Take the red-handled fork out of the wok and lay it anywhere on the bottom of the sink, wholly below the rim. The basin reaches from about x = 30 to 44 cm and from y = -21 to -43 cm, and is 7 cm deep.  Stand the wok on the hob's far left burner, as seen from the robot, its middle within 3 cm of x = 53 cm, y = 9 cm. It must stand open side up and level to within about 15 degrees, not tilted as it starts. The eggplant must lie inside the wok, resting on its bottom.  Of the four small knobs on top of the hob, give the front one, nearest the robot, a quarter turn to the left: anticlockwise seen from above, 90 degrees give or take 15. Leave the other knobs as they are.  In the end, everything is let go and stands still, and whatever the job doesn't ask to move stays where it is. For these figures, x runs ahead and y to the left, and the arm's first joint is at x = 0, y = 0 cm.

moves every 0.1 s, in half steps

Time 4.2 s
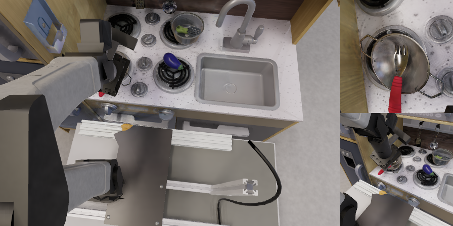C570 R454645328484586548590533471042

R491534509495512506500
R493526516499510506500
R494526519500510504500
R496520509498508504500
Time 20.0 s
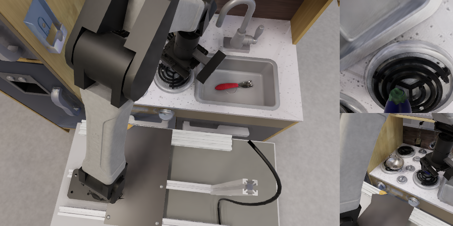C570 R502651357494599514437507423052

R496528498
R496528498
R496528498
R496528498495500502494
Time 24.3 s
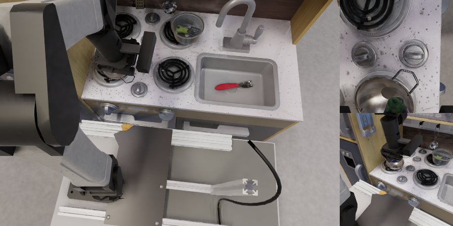C570 R460641343511598514482515403032

R492490523501498498500
R494492524501498498500
R496488520
R496486514
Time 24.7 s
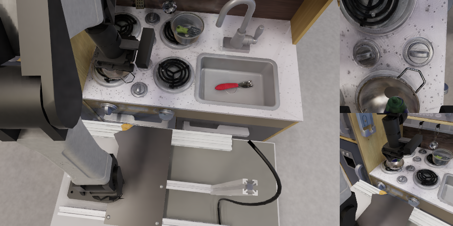C570 R460642345511599511482513402032

R496484509
R496484509
R499484508
R499484508
R499486508
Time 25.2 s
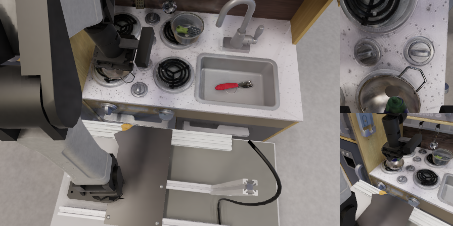C570 R459641345511599512483513402032

R499486506
R500488504
R501490503
R501490503
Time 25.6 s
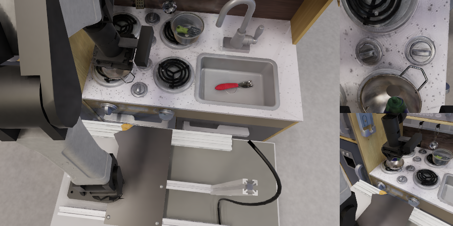C570 R459641346511599512483514402032

R501490503
R499492502
R500496500
hold
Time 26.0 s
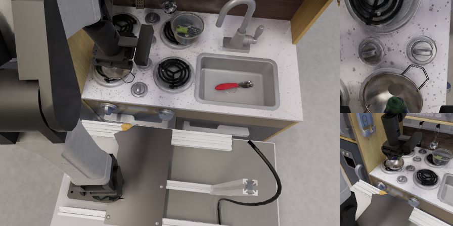C570 R459640346511598514483516403032

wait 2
R498522510
R496544518
R495558517
R496572505491500500500
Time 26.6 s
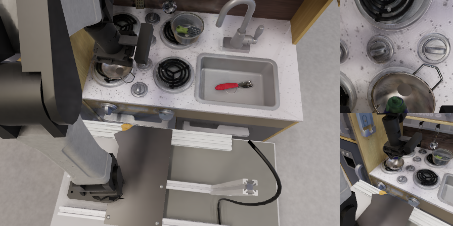C570 R459642351511598518483520404032

R497568492489500500500
R498562484489500500500
R499554478487500499500
R501552474486500498500
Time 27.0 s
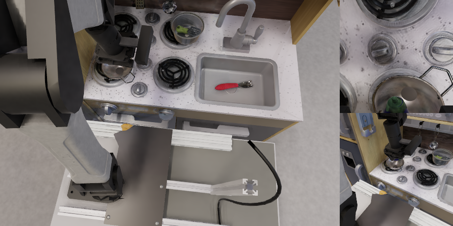C570 R459645352511598519483521404032

R501546474487500499500
R501542474487500499500
R501542474487500499515
R501540474487500499515
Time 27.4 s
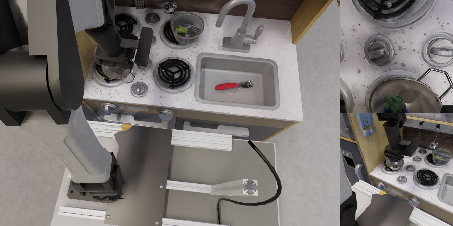C570 R459647352512598518483520404036

R501534478489500500510
R501520487494500499500
R499506497
hold
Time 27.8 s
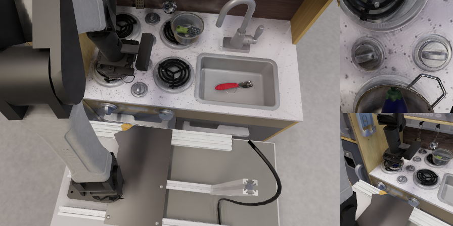C570 R459651349512598513483515403046

hold
R498470499515500500500
R497438497531500499500
R500424471539498500494
R500422461543498502494
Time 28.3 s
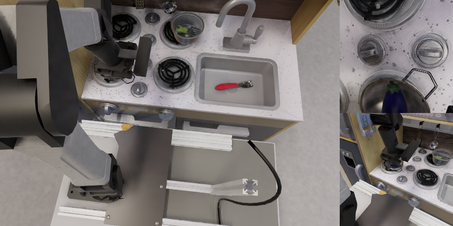C570 R458645346512595528483529406040

R503446458532498501500
R503472453521496503490
R504484462516496503488
R502484466514494504500
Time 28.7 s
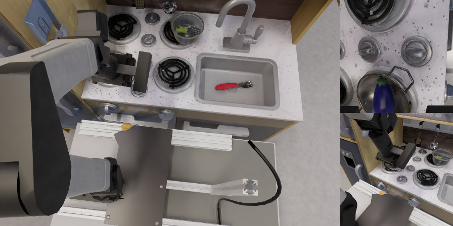C570 R459642339511592538483539410023

R501484474512494503505
R500482480512494503500
R501484483509494504500
R502484486509496504500
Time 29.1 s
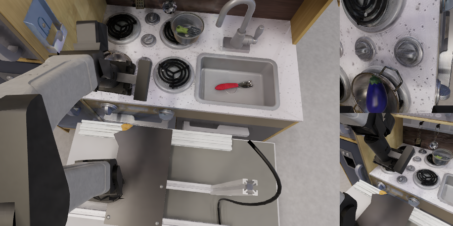C570 R459642334511590541484543411028

R502484486509496504500
R502484486509496504500
R500486489509496504500
R499486497507496503500
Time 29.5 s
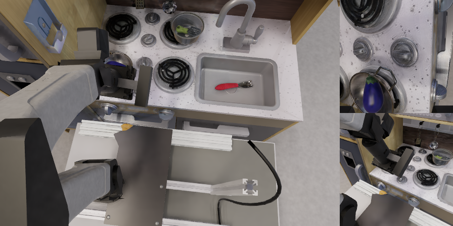C570 R459642332510589544484545412028

R500486500505496502500
R501486503505496502500
R501486503505496502500
R499486502505496502500
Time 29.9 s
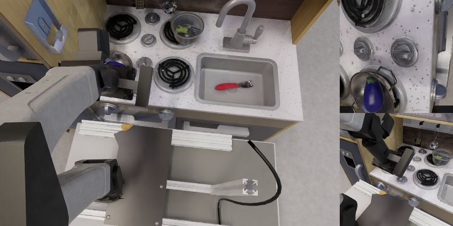C570 R459641332509589545485545412028

R499488502
R500494500
R500498500
hold
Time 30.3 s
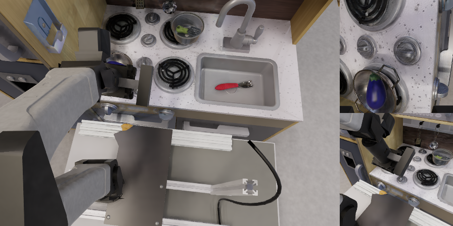C570 R459640332508589546486547413028

hold
hold
R503516508
R505530513
R506534507
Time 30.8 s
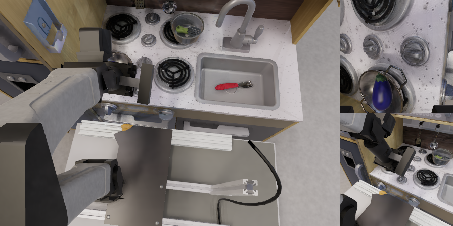C570 R459641335508587549486550414028

R504544500491500500500
R503538503494500499500
R502536505494500499500
R503530499494500499500
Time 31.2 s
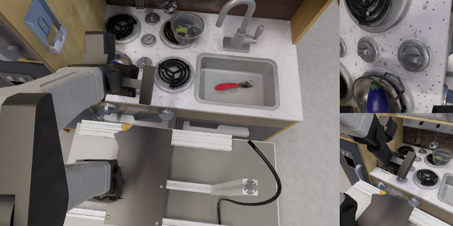C570 R460645336508587549486549414028

R503528499494500499500
R502526501
R502528501494502499500
R503524499493502501500
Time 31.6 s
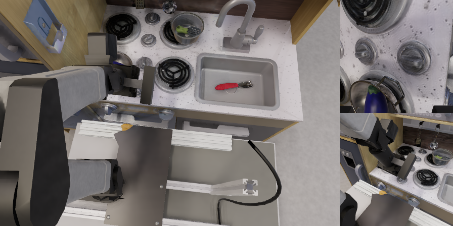C570 R460648337508587548486549414028

R503522499
R502522501
R501518503
R500516500
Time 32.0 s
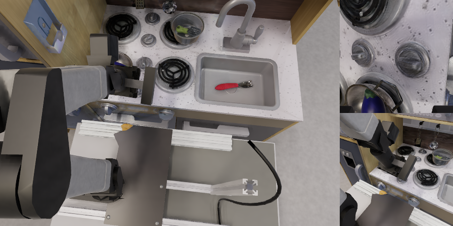C570 R460649337508588547485548413028

R501514498
R500512500
R501512498496500500472
R502512496496500500472
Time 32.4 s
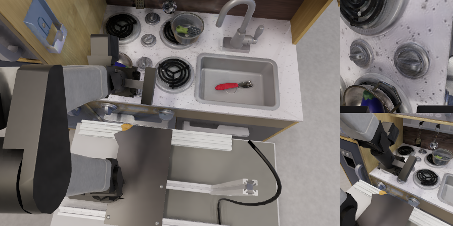C570 R460650337508588547485547413008

R501506498498500499486
hold
hold
hold
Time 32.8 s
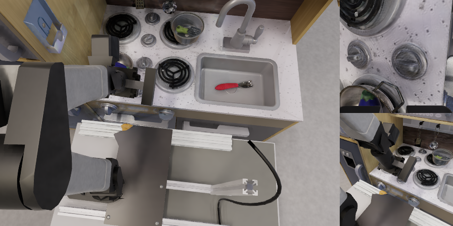C570 R460651337508588546485547413002

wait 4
R499472513512496499498
R498444525523494497498
R496446553525494498498
R495460576521496498498
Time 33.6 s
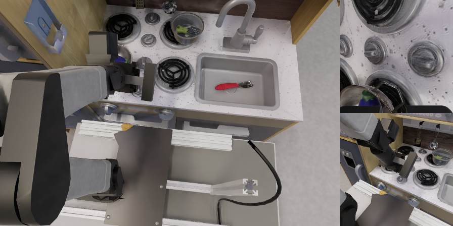C570 R460646341508584553487554417002

R494480587512496499498
R494482598512496499498
R493478604514496498498
R491478603514496498498
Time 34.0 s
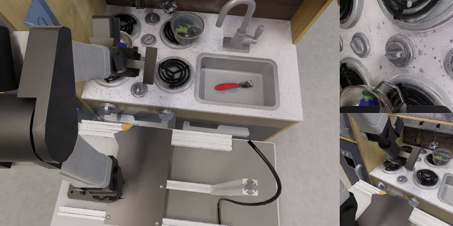C570 R460647355508582556488557419002

R491480603512496499498
R489480603512496499498
R488480600513496499498
R490480572512498499498
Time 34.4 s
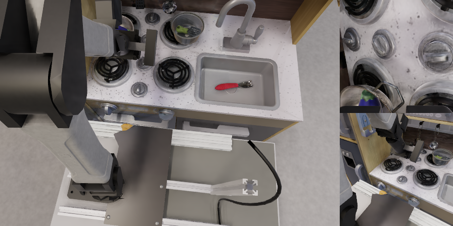C570 R460647368507580559489560420002

R490488561509498500498
R489494559507498499498
R490498561507498499498
R490494557510498498498
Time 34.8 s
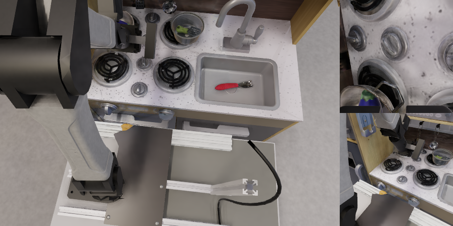C570 R460649376507579561489561421002

R491490544510498498498
R493492536507498499498
R493498530
R494500528
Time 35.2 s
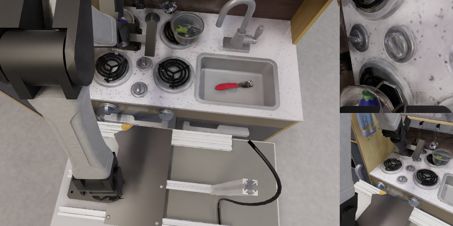C570 R459650378507579561490562422002

R495500526
R494498528
R496498529505498498498
R495498526
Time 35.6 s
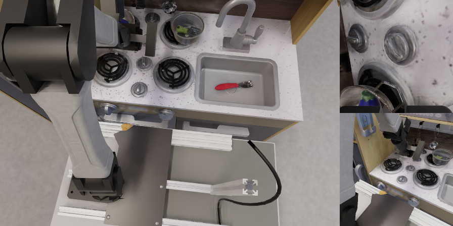C570 R459652380507578562490563423002

R496496520
R495496515
R496496514
R496496514
R494496513
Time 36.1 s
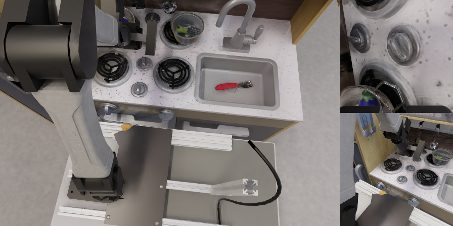C570 R459652381507577563490563423002

R495496511
R495496506
R498496505
R501496503
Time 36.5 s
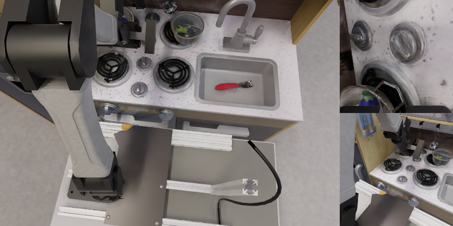C570 R459652382507577563491564423002

R501496503
hold
hold
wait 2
R501496503502500501514
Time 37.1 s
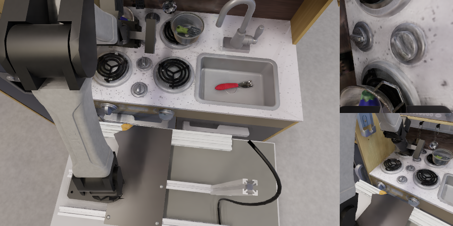C570 R459652382507577563491564423002

R500494504502500501510
R501488507502500501521
R501484507504500500508
R500478504507500499512
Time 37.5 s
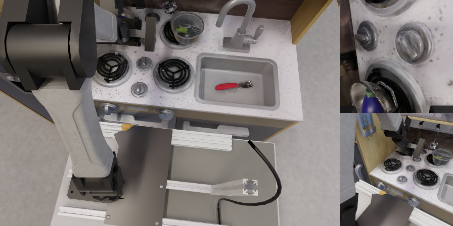C570 R459651384507576564491564424026

R502472501509500500500
R502458496513500499500
R500448489516500498500
R499442473509500500500
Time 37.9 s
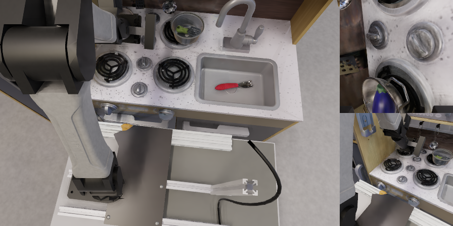C570 R459646385507573568491569428028

R498446460
R501460435492488494500
R506472413487476490500
R507484424489474491500
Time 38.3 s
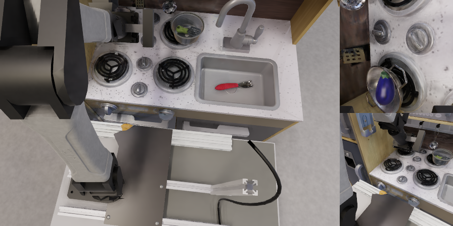C570 R458639377506575566498566425028

R510490428487468490500
R519496423481462489500
R523500418480456487500
R524496427482450486500
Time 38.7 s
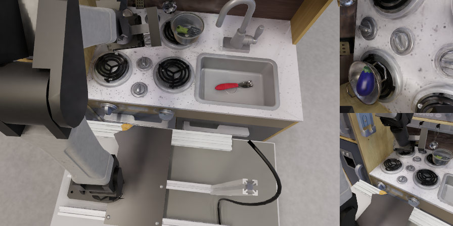C570 R461640366501583556515555418028

R522494435484448486500
R523490444486446487500
R525480459490448487500
R528480462493448486500
